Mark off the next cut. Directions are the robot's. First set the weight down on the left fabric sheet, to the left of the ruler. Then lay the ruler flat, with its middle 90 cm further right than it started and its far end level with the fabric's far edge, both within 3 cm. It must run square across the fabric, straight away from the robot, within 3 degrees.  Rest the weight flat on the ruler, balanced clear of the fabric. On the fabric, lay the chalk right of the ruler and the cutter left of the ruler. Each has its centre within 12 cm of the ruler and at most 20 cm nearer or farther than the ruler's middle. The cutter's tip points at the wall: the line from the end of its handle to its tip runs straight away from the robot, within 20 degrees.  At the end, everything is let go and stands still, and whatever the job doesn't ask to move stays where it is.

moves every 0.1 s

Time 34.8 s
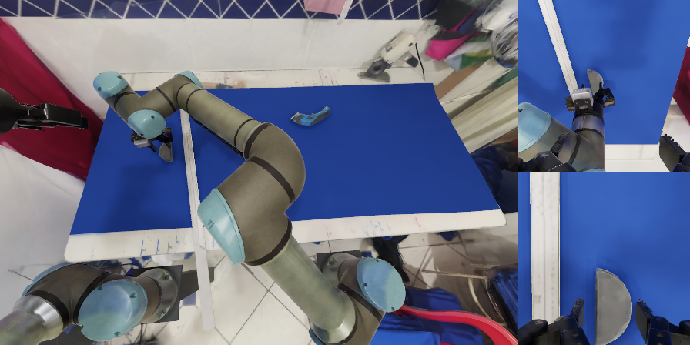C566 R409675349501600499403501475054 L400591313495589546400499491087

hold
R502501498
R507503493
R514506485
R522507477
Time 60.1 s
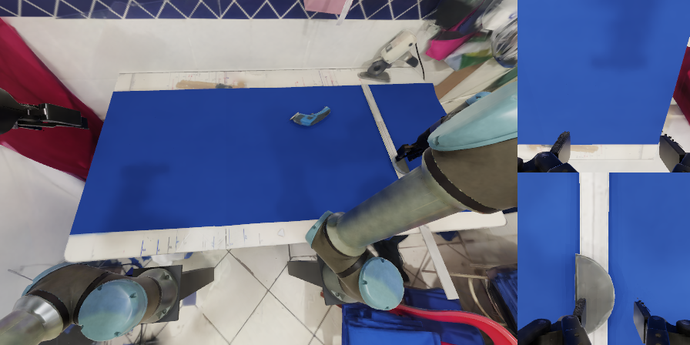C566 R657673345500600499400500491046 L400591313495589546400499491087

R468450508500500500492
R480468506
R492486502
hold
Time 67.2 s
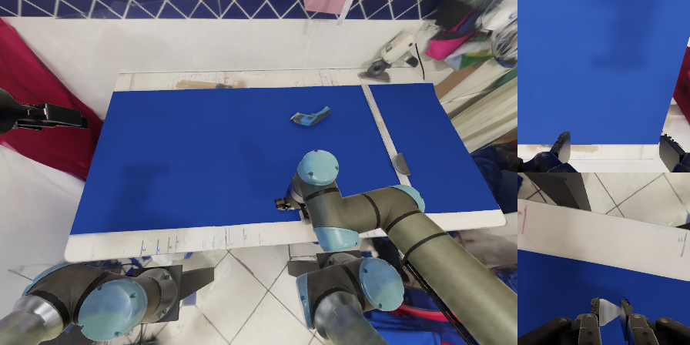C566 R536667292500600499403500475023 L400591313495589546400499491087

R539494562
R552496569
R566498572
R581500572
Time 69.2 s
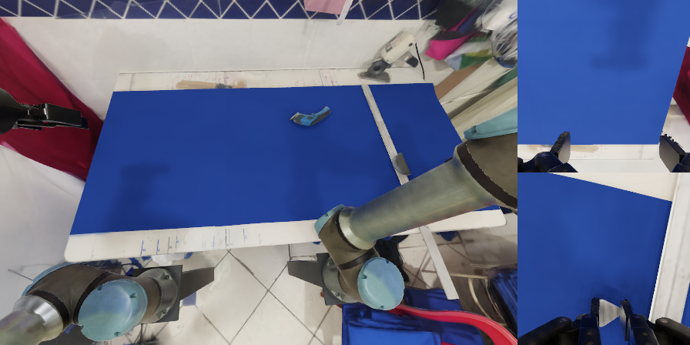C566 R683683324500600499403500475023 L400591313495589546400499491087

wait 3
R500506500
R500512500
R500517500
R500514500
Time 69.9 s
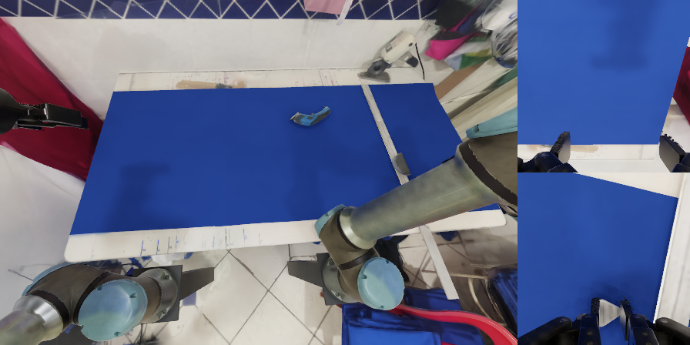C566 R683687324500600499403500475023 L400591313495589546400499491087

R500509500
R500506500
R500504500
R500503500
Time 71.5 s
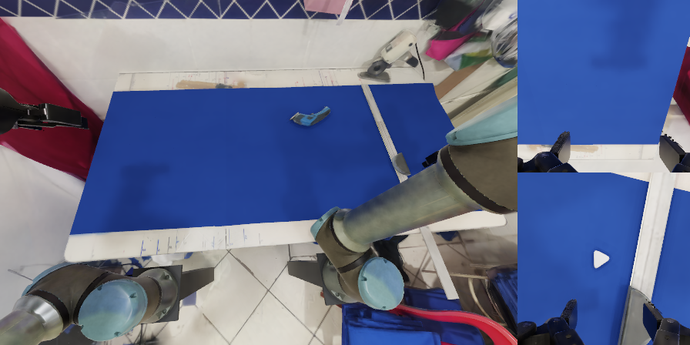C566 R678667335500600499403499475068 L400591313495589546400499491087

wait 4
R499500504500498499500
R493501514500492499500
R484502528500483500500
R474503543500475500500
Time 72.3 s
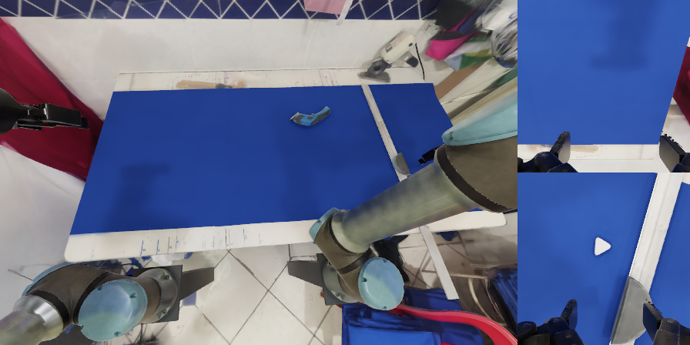C566 R674667341500600499407500462068 L400591313495589546400499491087

R464505555500468500500
R453507565500462500500
R443508570500456500500
R432509573500453501500
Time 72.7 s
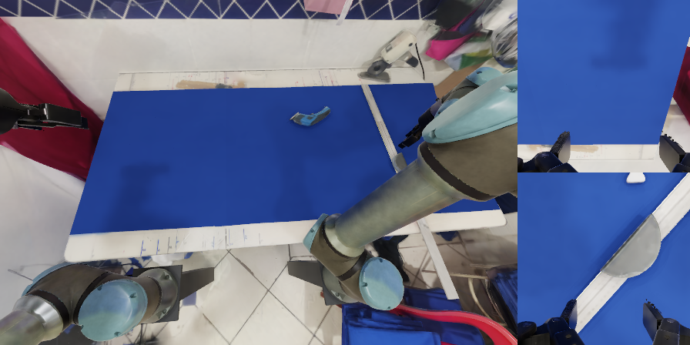C566 R660669361501600500431500428068 L400591313495589546400499491087

R422511573500450500500
R414512571499450500500
R407513565499450500500
R404513558499451500500
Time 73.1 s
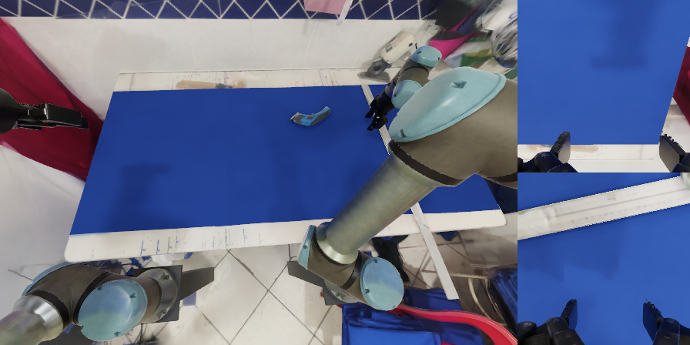C566 R625674389501600500495500400068 L400591313495589546400499491087

R404513549500453500500
R408513540500458500500
R417512531500463500500
R429510523500469500500
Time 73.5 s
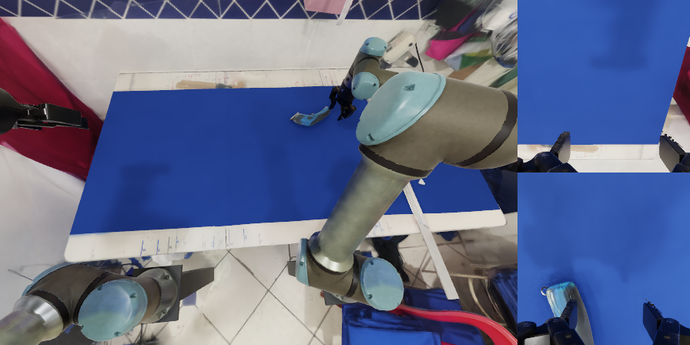C566 R592678403501600500546500411068 L400591313495589546400499491087

R446508515500477500500
R466506509500486500500
R485503504500494500500
R495501501
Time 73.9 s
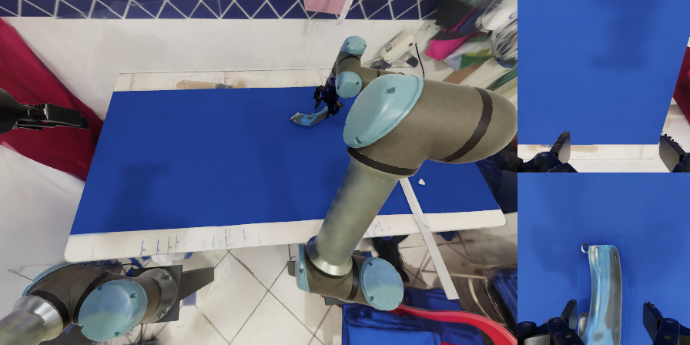C566 R581679406501600501560500420068 L400591313495589546400499491087

hold
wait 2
R499507500
R499513501
R500518500
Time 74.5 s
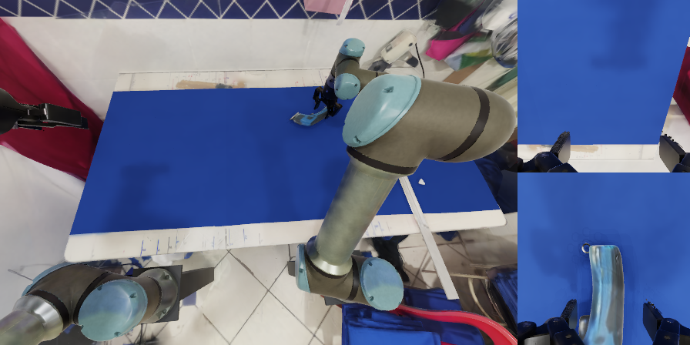C566 R581682406501600501560500420068 L400591313495589546400499491087

R500518500
R500518500
R500513500
R500509500
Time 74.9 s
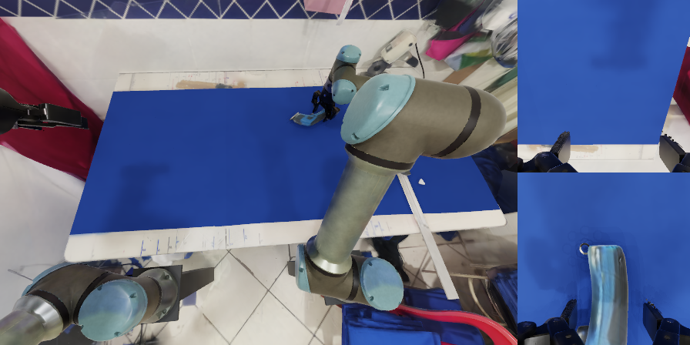C566 R581687407501600501560500420068 L400591313495589546400499491087

R500506499
R500506500499501501460
R500504500499501501460
R500502500499501500460
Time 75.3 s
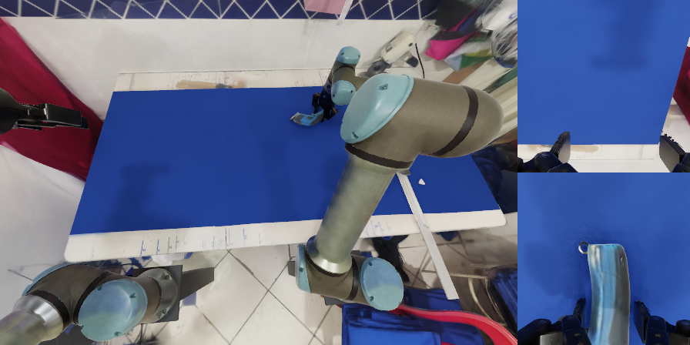C566 R580688407500600500560500420050 L400591313495589546400499491087

R501501500500500500460
R501501500500500500465
R500501500500500500466
R500491499500500500466
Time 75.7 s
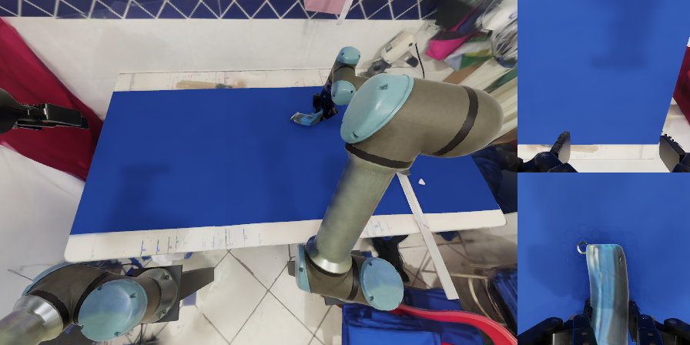C566 R581688406500600500560500420035 L400591313495589546400499491087

R500481499
R511464494
R522454490
R530449485
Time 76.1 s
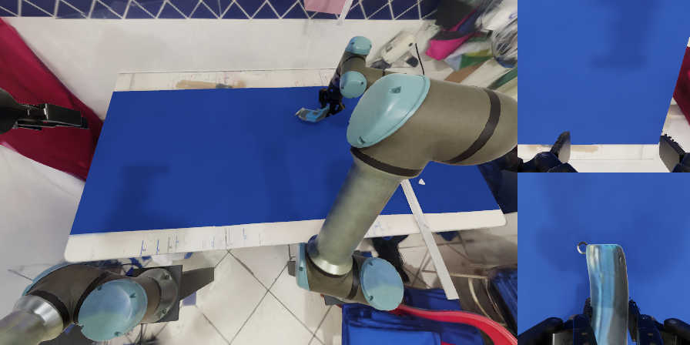C566 R584679404500600500560500420035 L400591313495589546400499491087

R529451485
R519468490
R508485496
R500498501
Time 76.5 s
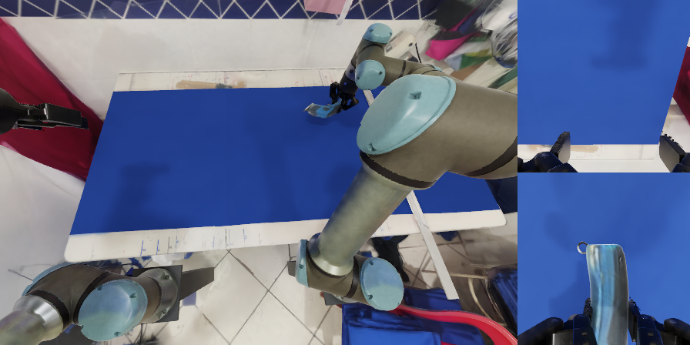C566 R592667401500600500560500420035 L400591313495589546400499491087

R500498501
R500498501
hold
R503499499500502500490
R510501493500506500490
R522504485500514500490
R533507476500521500490
R542508468500527500490
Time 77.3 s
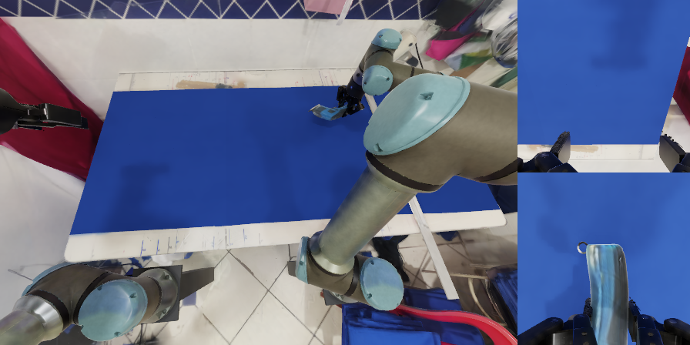C566 R600668395500600500544500410035 L400591313495589546400499491087

R548510460500532500490
R551511453500537500490
R551513447500540500490
R549514441500542500490
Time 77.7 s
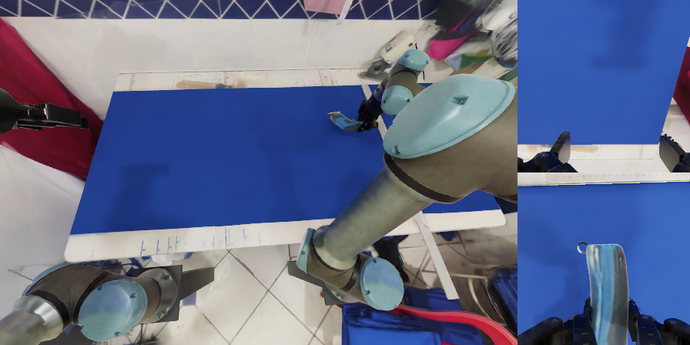C566 R618672378500600500498500400035 L400591313495589546400499491087

R546515436500544500490
R541515434500544500490
R535515434500544500490
R528516436499542500490
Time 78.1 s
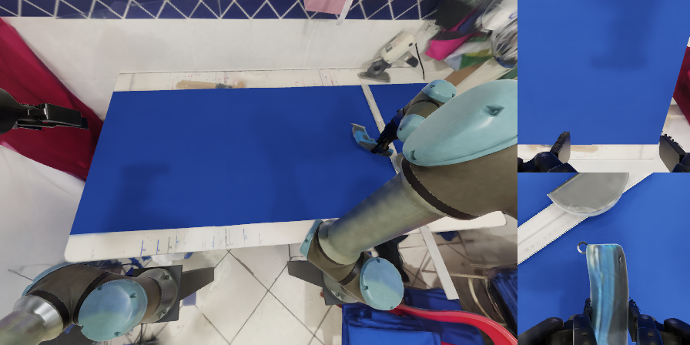C566 R633678354500600500445500416035 L400591313495589546400499491087

R522515439499540500490
R516514445500535500490
R512512452500531499490
R507510461500526500490
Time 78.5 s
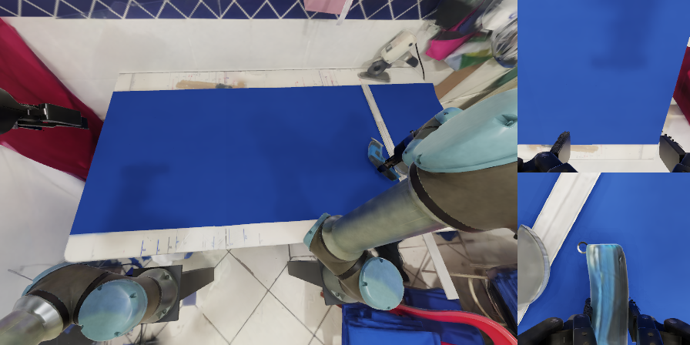C566 R639683335500600499415500447035 L400591313495589546400499491087

R504507470500520500490
R502505481500512500490
R501502492500505500490
R501501498
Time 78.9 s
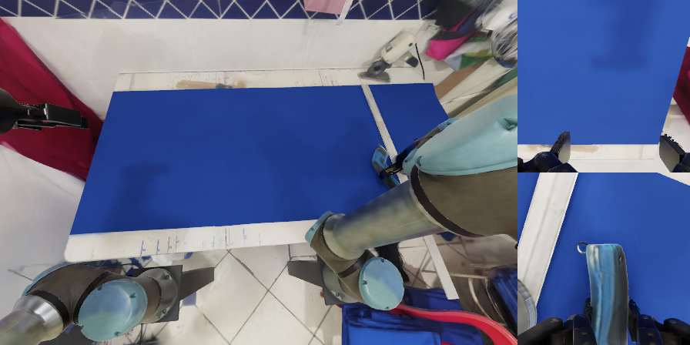C566 R640684329500600499408500460035 L400591313495589546400499491087

hold
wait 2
R500506500
R500511500
R499512499
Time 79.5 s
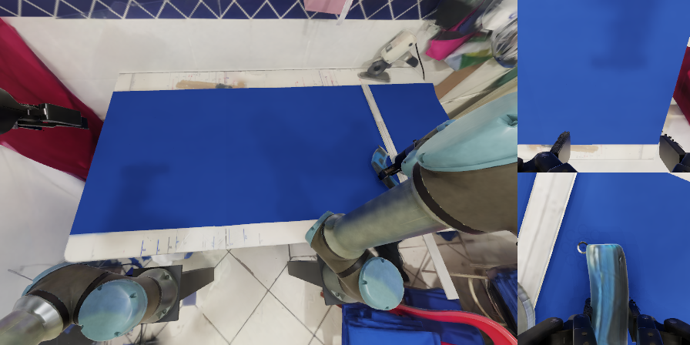C566 R640686329500600500408500460035 L400591313495589546400499491087

R499508499
R499505499
R500504500
R499503500500500500524
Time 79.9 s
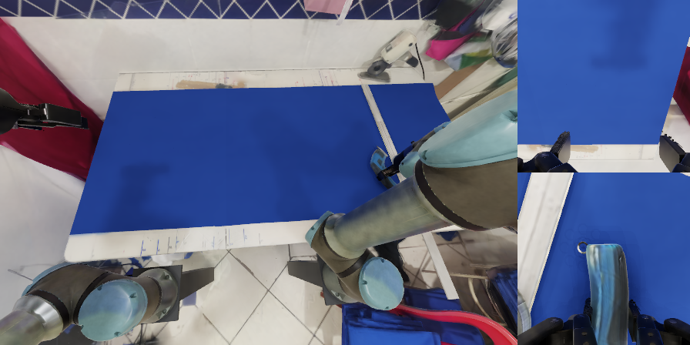C566 R640688329500600500408500460035 L400591313495589546400499491087

R500502500500500500524
R499501499500500500524
R499501499500500500516
R499479499
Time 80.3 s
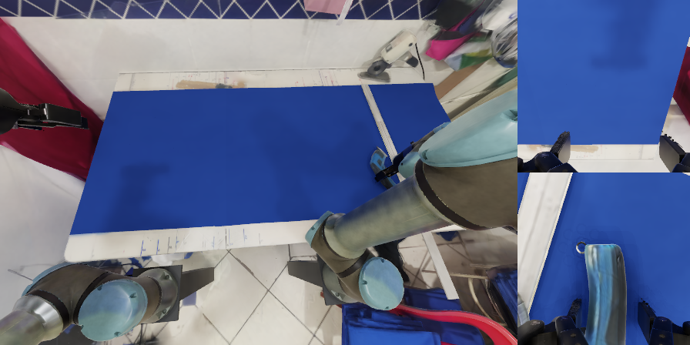C566 R640688328500600500408500460058 L400591313495589546400499491087

R500458500
R500438500500500500529
R500437500500500500529
R500435500500500500527
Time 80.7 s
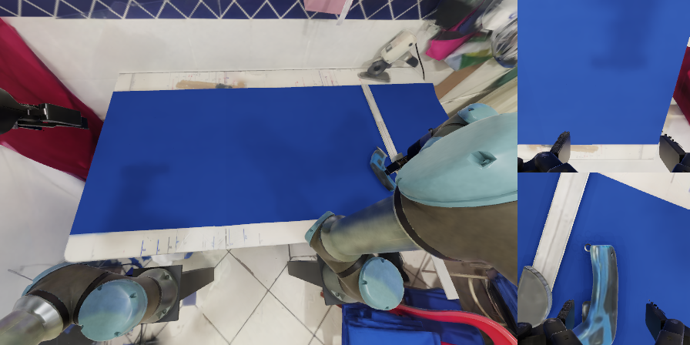C566 R640670328500600499408500460073 L400591313495589546400499491087

R500436500500500500515
R500459500
R501482501
hold
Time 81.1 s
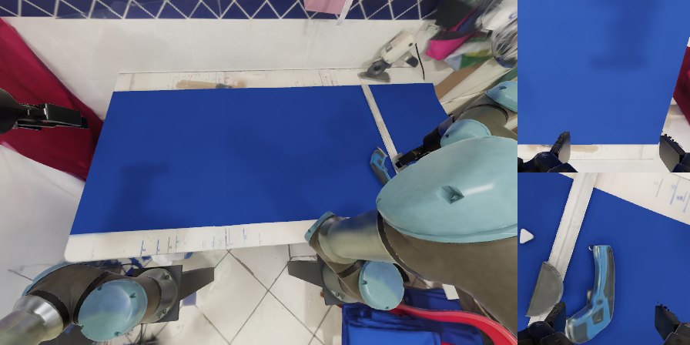C566 R640654329500600500408500460087 L400591313495589546400499491087

hold
hold
hold
hold
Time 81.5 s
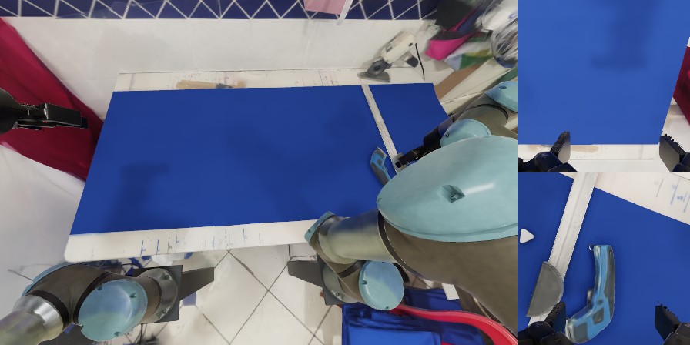C566 R640654329500600499408500460087 L400591313495589546400499491087

hold
hold
hold
hold
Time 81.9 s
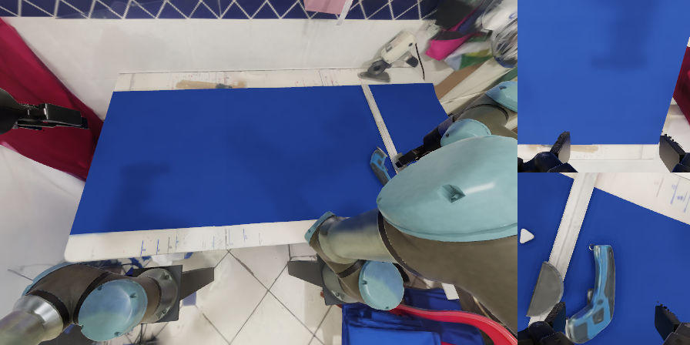C566 R640654329500600499408500460087 L400591313495589546400499491087

hold
hold
hold
hold
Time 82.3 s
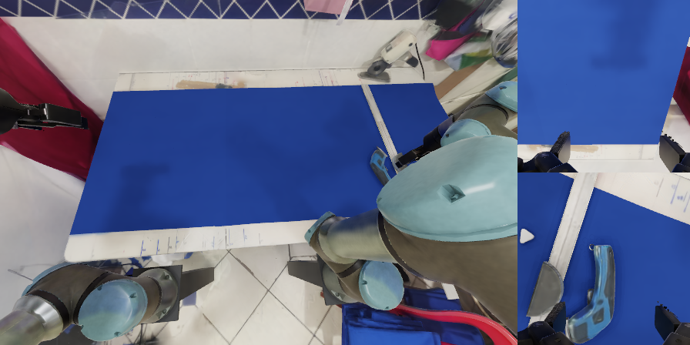C566 R640654329500600499408500460087 L400591313495589546400499491087

done
